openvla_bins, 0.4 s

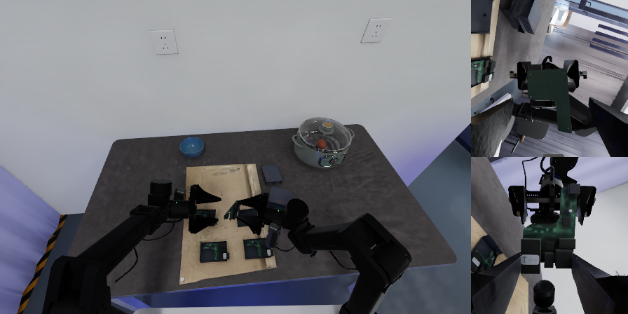R 13 174 738, -98 -18 11, 11 -88 -46, 56. L -62 171 711, 98 6 16, 13 -86 -49, 86. Camera 837, -1 -67 -74

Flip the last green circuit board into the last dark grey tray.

143 133 146 88 170 113 44 130 128 130 134 126 130 242
